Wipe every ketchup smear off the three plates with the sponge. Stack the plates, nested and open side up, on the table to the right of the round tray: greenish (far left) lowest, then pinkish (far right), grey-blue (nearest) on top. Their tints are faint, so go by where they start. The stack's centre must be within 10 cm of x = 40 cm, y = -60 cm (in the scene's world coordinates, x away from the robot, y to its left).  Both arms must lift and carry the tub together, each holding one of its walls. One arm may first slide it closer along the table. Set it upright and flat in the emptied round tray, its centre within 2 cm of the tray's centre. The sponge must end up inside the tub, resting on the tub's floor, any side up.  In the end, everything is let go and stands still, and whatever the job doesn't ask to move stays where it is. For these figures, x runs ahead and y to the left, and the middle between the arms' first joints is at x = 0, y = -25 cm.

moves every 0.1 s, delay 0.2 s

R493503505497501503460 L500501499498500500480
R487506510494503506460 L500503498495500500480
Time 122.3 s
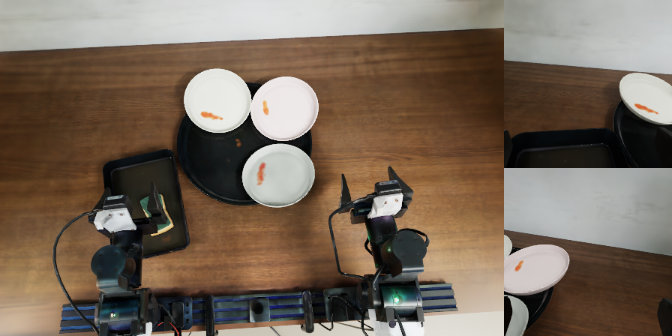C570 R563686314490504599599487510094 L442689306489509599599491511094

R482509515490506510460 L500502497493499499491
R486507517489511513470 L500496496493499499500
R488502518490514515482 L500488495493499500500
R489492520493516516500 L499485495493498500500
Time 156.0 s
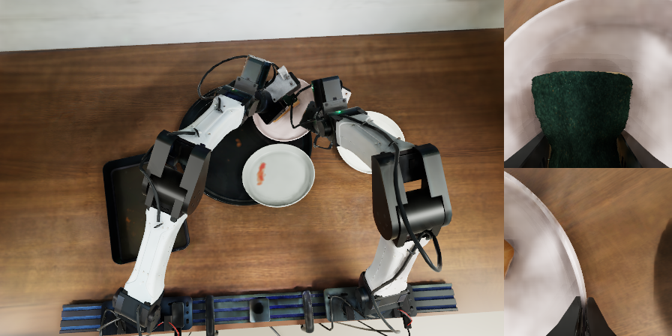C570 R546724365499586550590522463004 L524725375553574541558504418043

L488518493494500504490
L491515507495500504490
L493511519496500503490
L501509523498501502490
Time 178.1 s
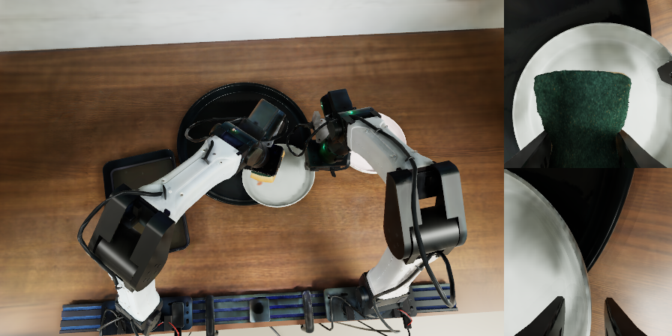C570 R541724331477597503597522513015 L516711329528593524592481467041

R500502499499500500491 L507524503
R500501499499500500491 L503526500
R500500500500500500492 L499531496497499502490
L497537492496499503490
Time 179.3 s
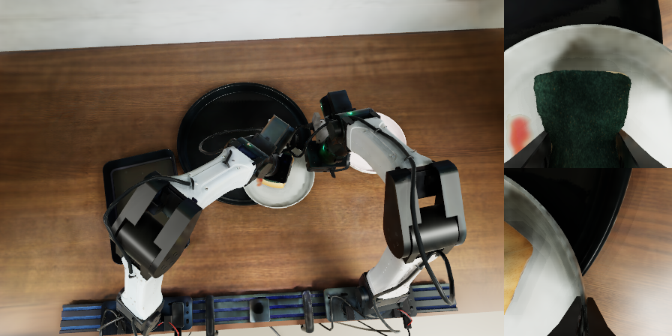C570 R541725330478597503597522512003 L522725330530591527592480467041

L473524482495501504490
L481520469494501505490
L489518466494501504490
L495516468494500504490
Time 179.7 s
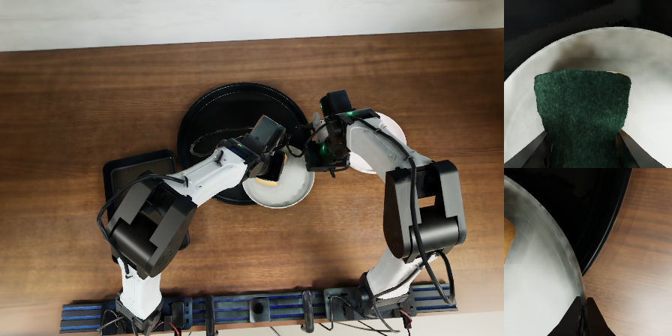C570 R541725330478597503597522512003 L516726330530591529592480468041

L493518484494500503490
L488521498494500502490
L491522508494500502490
L497522514494501502490
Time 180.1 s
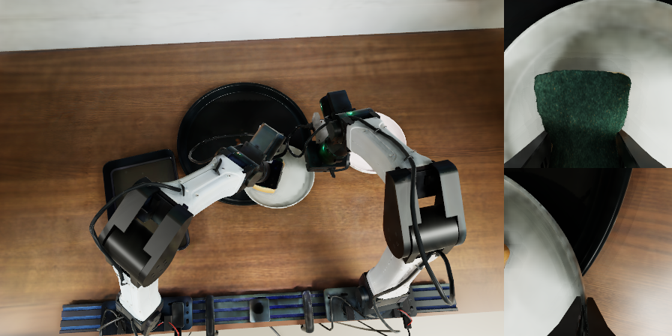C570 R541725330478597503597522513003 L516725327528591530593482468041

L508521515494501502490
L516519512495501501490
L505519502495501501490
L490520495496501501490
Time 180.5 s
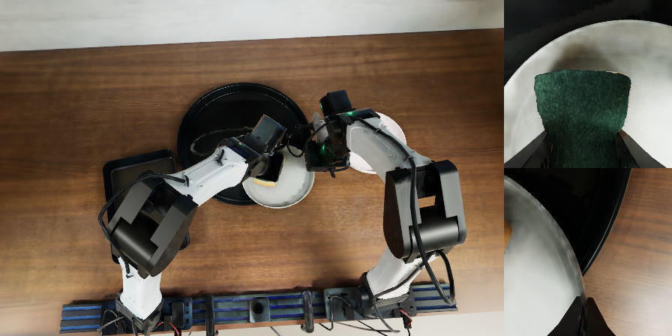C570 R541725331478598503597521511003 L517726333527592528593482469041

L484519485496501501490
L480519475495501501490
L483512471494501502490
L489506470493501502490
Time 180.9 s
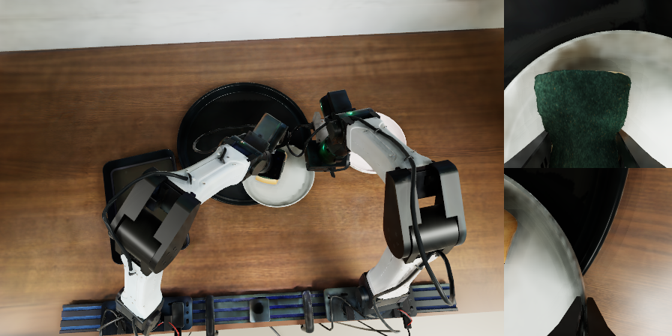C570 R542725331478598503597521511003 L517726332528591530593482468041

L493492481494501502490
L495478491495500501490
L499479499
L493472503
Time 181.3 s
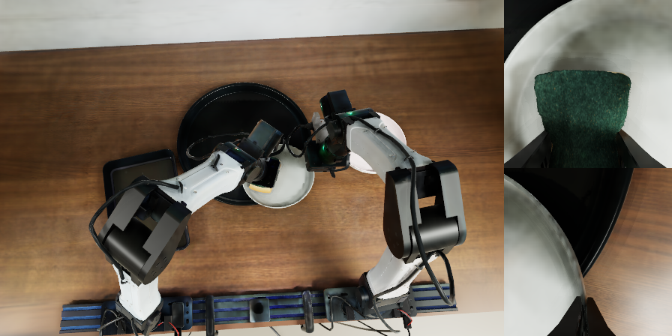C570 R541724330477597502597522514003 L513724326524594524594484469041

L484468503501500497490
L486470503501501496490
L480471504502501496490
L474474500501502497490
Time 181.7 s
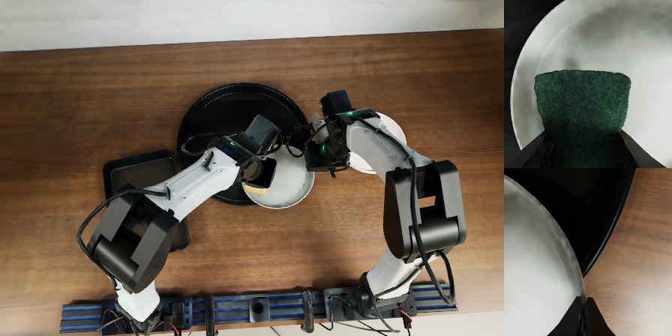C570 R541724330478597502597522514003 L509716325524594524594484470041

L472476497501502497490
R500488503 L465474494501502497490
R499476506 L458477487499503499490
R498465509 L458480487498503499490
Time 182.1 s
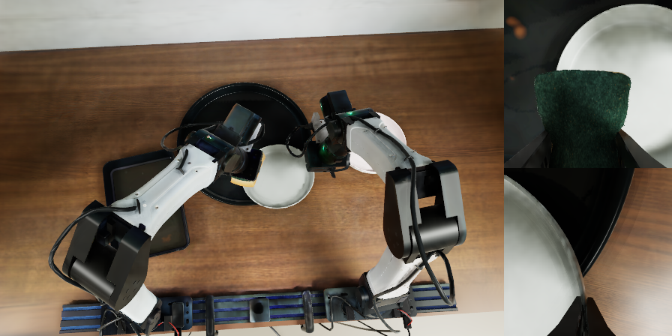C570 R541724330478598502597522513003 L500706325525593526594483470041

R497458515505500501498 L464482490499503498490
R497466514506500502498 L480492492499504498490
R497476513507500502498 L492501494498504498490
R497485510505500501498 L499506494497504499490
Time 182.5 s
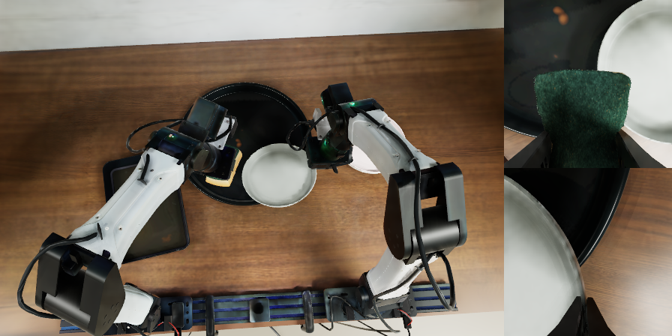C570 R542717330479598499597521512003 L487698323525593527594483471041

R498488508504500501498 L498508494497503499490
R498488508504500501498 L498507495497502499490
R498488508504500501498 L499507496497501499490
R498489507504500501498 L499506497
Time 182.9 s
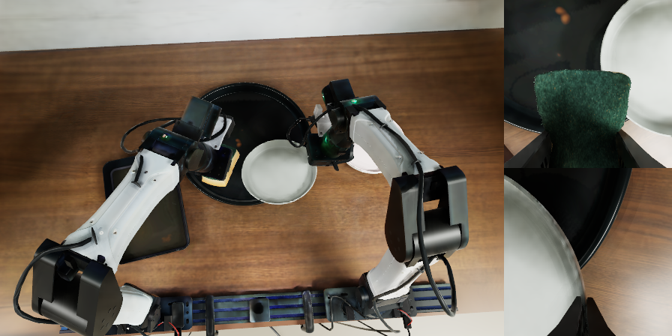C570 R541716330479598500597521512003 L487698322525593526593483469041

R498492505503500501498 L499505497
R499495502 L499504498
hold
hold
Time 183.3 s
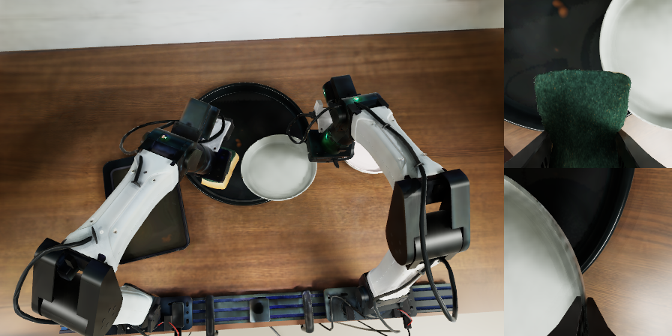C570 R541713332478597503597522513003 L487699321526593524593482468041

hold
hold
hold
R510500503501502501498 L491503499501496501490
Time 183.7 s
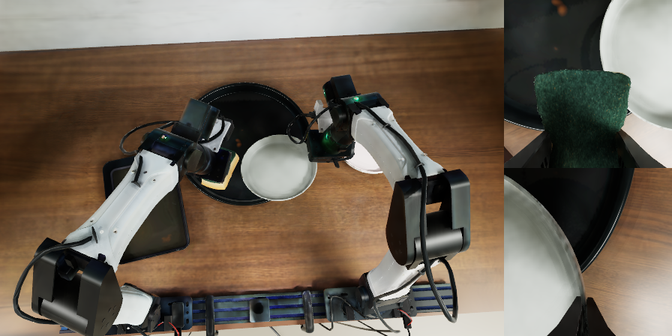C570 R541713332478598503597522512003 L487699321527593524593482468041

R520501505502504501498 L482506497502493502490
R529501506503506502498 L474506495503490503490
R534504506503506502498 L471502496505487504490
R534507503502505502498 L470501497506486505490
R532511499501504502498 L468503497505485506490
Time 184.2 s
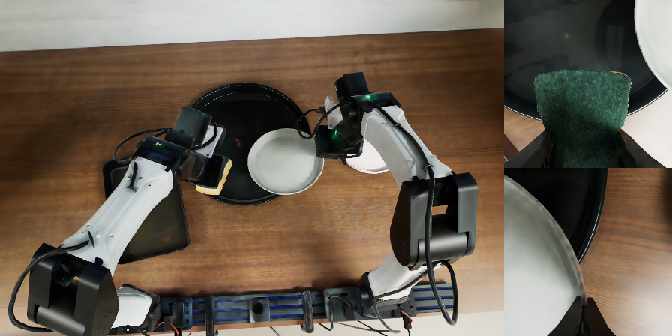C570 R549711336477597509597522506003 L481703318524594525595482475041

R532512498501504502498 L467504497505485506490
R532511498501504502498 L466504498505485506490
R532510498501503503498 L466504497505485506490
R531510498501503503498 L466504497505485507490
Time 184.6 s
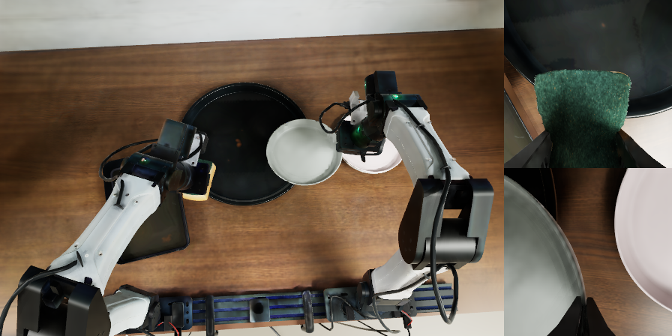C570 R560711339477596515597523498003 L472706315517594530598487487041

R531511499501503503498 L466505497505485507490
R530512499501504503498 L466504497505485507490
R530513500501504503498 L465504497505485507490
R530514501501504503498 L465504497505485507490
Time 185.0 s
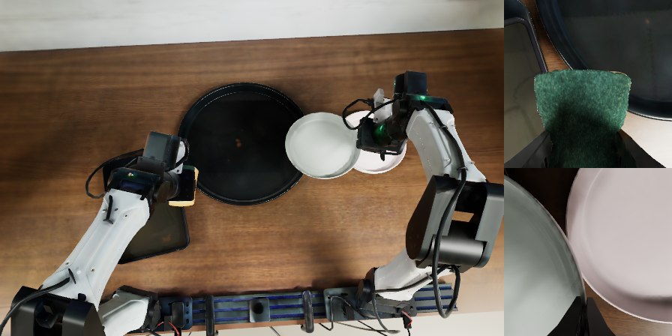C570 R572711341477595521596525492003 L463709313508593535600492500040

R530515502500503503498 L466506496505485507490
R531516503500503504498 L467508496504486507490
R532515505501504504498 L469511496504488506490
R532513508502504503498 L471512497503489506490
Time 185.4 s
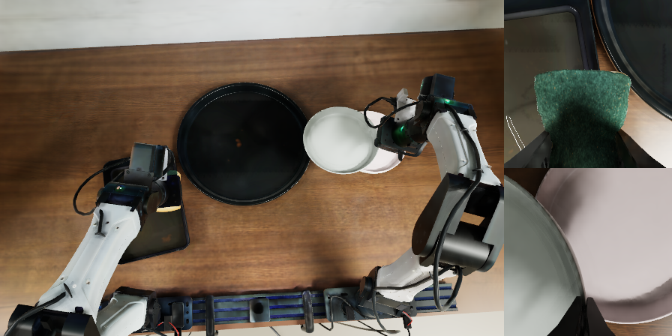C570 R583711342477594525595527485003 L453712311499592538599496513040

R531513508502503503498 L475514496503492505490
R531515508502503503498 L479514498502494505490
R530520505501501503498 L482515498502496504490
R527522504 L485515499501497504490
